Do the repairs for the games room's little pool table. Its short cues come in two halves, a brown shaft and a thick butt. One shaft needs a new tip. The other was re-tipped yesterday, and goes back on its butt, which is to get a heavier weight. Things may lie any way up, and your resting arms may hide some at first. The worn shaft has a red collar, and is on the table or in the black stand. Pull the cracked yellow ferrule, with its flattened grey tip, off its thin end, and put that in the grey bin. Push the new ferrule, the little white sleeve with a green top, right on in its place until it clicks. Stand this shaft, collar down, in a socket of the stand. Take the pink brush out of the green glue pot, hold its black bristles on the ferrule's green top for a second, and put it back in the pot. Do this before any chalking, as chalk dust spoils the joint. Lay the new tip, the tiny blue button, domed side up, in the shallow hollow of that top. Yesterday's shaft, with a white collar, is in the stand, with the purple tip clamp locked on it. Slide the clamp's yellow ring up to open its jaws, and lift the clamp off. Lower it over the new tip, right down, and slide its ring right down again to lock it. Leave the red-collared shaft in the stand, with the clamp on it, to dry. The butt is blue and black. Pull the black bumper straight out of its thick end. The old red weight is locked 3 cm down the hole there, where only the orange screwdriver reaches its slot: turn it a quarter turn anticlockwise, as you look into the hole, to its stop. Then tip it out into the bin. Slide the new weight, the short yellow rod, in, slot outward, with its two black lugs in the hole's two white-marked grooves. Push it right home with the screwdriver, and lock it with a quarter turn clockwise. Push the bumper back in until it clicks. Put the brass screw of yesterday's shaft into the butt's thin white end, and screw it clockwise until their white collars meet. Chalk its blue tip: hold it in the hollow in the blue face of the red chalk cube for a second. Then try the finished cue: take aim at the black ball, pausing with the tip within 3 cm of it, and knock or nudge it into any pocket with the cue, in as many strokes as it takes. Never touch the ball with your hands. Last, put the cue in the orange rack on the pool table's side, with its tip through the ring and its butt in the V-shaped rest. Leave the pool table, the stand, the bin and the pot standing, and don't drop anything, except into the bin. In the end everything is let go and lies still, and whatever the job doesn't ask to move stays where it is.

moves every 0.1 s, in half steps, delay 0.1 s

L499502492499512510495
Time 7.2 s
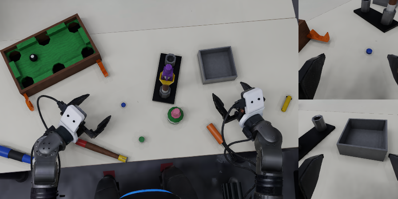C575 R555722321458537583591512540082e568704237 L467723309562535570574502433082e439706230

L497502484496522520495
L498504480496530528493
L498502478496532528495
L498502476496534528493
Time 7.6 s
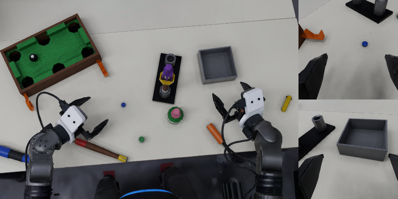C575 R555722321458537583591512540082e568704237 L467723305567545559562510422074e436703232

L494502475496532528495
L492504475496532528493
L490504475496532528495
L490502475496532526492
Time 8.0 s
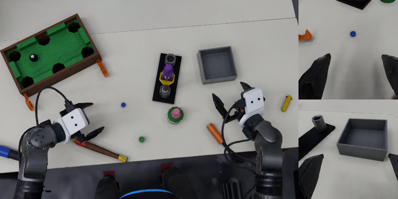C575 R555722321458537583591512540082e568704237 L466724301569558542542516410065e431698234

L488502475496532526494
L486504473496534526491
L484504475498534528493
L484504473498534526490
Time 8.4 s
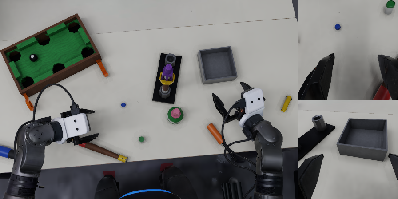C575 R555722321458537583591512540082e568704237 L465724295567570526519518403054e428694237

L484502471498534526493
L483504468498534524490
L481504466498536524493
L483506466500534520500e484464503
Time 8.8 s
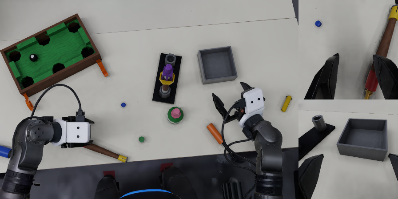C575 R555722321458537583591512540082e568704237 L463725289560579510494517402042e426690238

L482506470503530516500e482464498
L490506473501524508500
L497506484504520504500
L495506488506514503500
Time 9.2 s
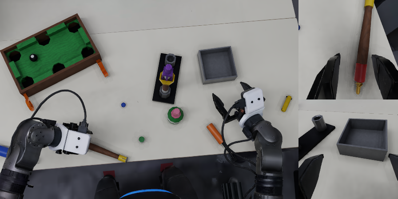C575 R555722321458537583591512540082e568704237 L461727284555583501476517404041e424686238

L493508489506512504500e492482497
L493508491506510504500e492480499
L497508492504510502500
L501508494504510500500
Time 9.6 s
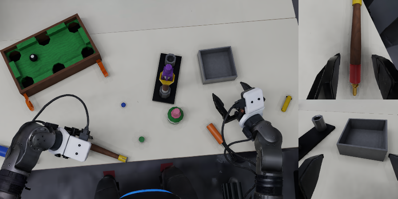C575 R555722321458537583591512540082e568704237 L461729281553585498467519407041e424684237

L494504499504506502500
L494502503
L494498505
L494498505
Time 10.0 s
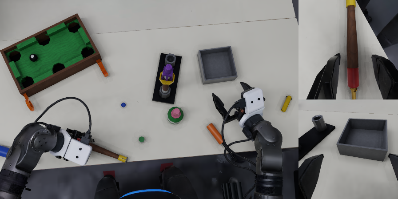C575 R555722321458537583591512540082e568704237 L461729280553585497463519409041e424684237

L496496506
L494498505
L496496506
L496498506
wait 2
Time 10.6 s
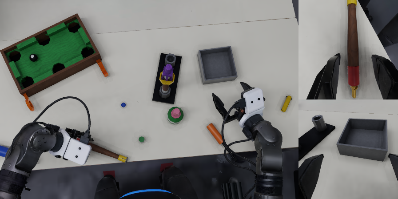C575 R555722321458537583591512540082e568704237 L460729281552585498464519409041e424684237

hold
hold
L506508501
L514518501502498498500
L518526502
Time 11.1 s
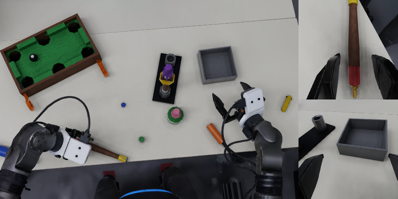C575 R555722321458537583591512540082e568704237 L461730281553585499465521409041e424685238

L518530500
L518530498
L518530500
L510522499500500502460
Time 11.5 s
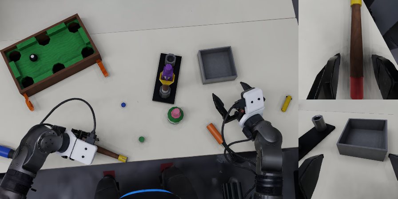C575 R555722321458537583591512540082e568704237 L464735281554584500466521408041e425687238

L506512499500500502460
L502504498500500502474
L502504496498500500483
L502504496498502500483
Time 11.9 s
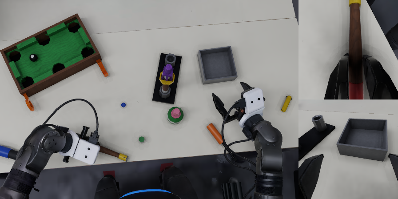C575 R555722321458537583591512540082e568704237 L465736282553585500467521408018e425688238

L502504496498502500483
R484490475497488506487 L502488496
R468482451493478513487 L502472496
R470478457495480512493 L502470498
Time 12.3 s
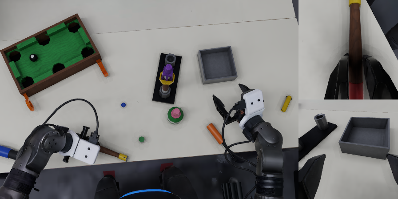C575 R553722316453538580588515545070e569703235 L465735281552585499466520408018e425688238

R464472457497480512487 L504464502
R458472448495476514488 L504460502
R460474448495478512493 L504462502
R454474448495478514486 L513448513507500491490e490472503
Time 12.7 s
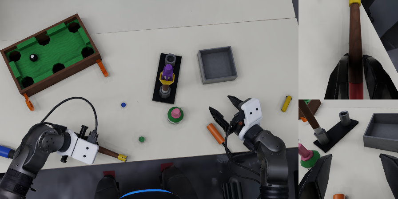C575 R546718308440536572580523555058e570701230 L465729281553585499466520408018e424685238

R449476443495476514487 L518434522511498485490e492470505
R450476448495476514493 L522432524514498481490
R448478451495476512492 L541452532514498479490
R444482451495476514492 L556464545516498477490
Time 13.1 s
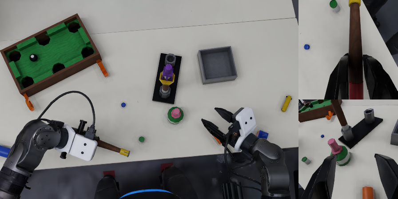C575 R538714299429533562570531564043e571699226 L468720285560580505469528409018e424683240

R444486451493478513495 L558476547514498479490
R440492455493476513500 L559496543512496483490
R437496460493476513500 L557508543511496485490
R441500465493478513500 L553510539511496485490
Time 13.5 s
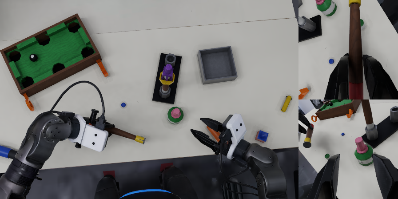C575 R529712292419530551559537572038e571699224 L480718292570571511474539412018e427687245

R456500474493484509500 L534508527509498491490
R459502482493486509500 L527508516509498491490
R461504487493488509500 L525504510511498491490
R463508489493488507500 L526504506511498491490
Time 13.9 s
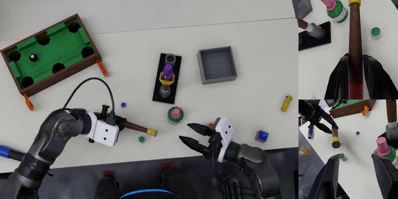C575 R521712289413526543550542576038e570700226 L486720296574566515479544413018e430692247

R471510489494490505500 L520502504509500493490
R477510492496492504500 L520500502509502493490
R480510494496494504500 L518498502507502493490
R480508494496494504500 L516500503507500493490
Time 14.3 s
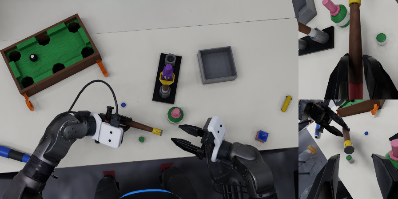C575 R517713288411525538545544577038e569702227 L489721296576562518481548415018e431694247

R480508494496494504500 L514500503505500492490
R480508494496494504500 L514502501504500494490
R486508495496496504500 L510500501
R492506495 L508498501
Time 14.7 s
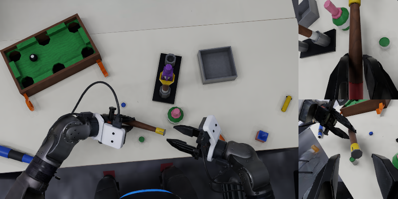C575 R514713288409523535542546578038e568703229 L491722296578560520483550415018e432695246

R496504496 L506496501
R498504498 L504494500
R498504496 L504494500
R496502496 L504494500
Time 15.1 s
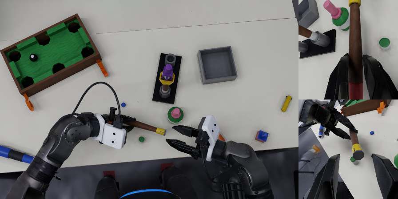C575 R514714288409523534541547578038e568703229 L491722296578560520483550415018e432695246

R498502498 L504494500
L504494500
L502496502
hold
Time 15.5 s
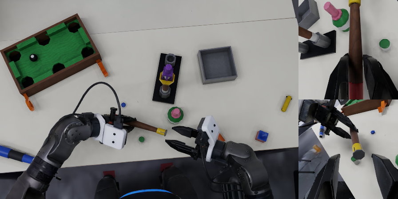C575 R514714287409523534541547578038e568703229 L491722296578559520483551416018e432695246

hold
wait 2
R489508507
R479518512
R473520516
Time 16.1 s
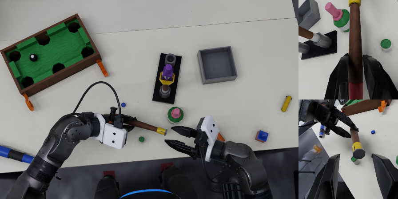C575 R512715288409523534541548578038e567704230 L491721296578559520483551416018e432695247

R473516514
R471512512
R471510510
R481506506500498500462
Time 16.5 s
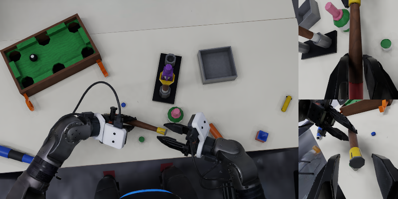C575 R507717291409523534541547578038e565706232 L491721296578559520483551416018e432695247

R492504501500498500462
R498502500500498500476
R498500500500500500484
R498500500500500500484
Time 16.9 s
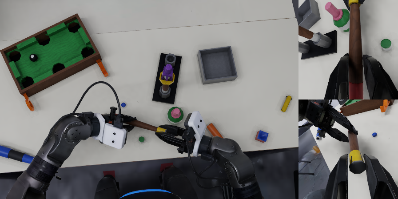C575 R507718291409522534541548578017e564707233 L491721296578559520483551416018e432695247

R498500500500500500484
R508498495
R519494492
R529490488
R535490491 L496500504
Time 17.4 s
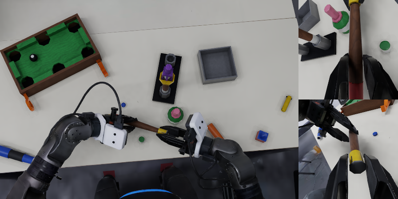C575 R508717289408522533540548578017e565706231 L493721295580557518482552416018e432696247

R537492491 L491504507
R531488489 L496502502
R542502506505510490490
R552518523508522481490
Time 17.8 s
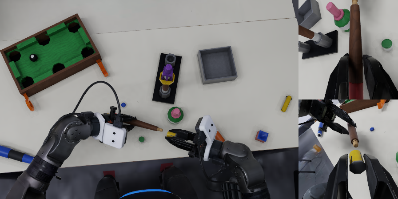C575 R515717288409524535542548577016e567703229 L491721297578559520483551416018e432695247

R560520545508530475490
R563512560509532471490
R544504546506522480490
R542498548504520482490
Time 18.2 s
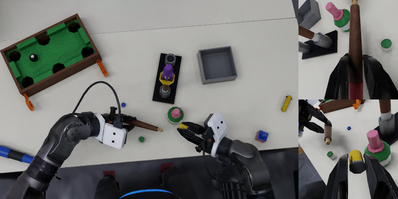C575 R523720296421535550560537570016e568703229 L491721297578559520483551416018e432695246

R545492558504522480490
R545490560502522480490
R545488562500522482490
R546484566499522484490
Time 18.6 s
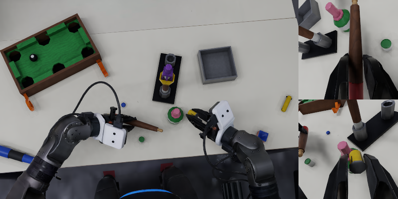C575 R529719305431542559572529564016e569702236 L491721296578559520483551416018e432695246

R546482570501522484490
R546486570500522482490
R546488574500522482490
R546490572500522482490
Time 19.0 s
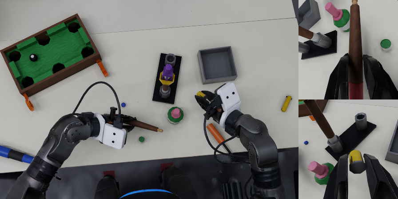C575 R536715318442547567581520555016e570701246 L491721296578559520483551416018e432695246

R546496572500522480490
R548502574500524478490
R548502574500524478490
R548516572500524478490
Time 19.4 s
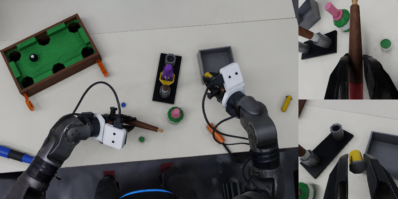C575 R542715331457553573589511545016e568698256 L491721296578559520483551416018e432695246

R548528570498524476490
R544530568502522478490
R535542557502520480490
R532556547504518480490
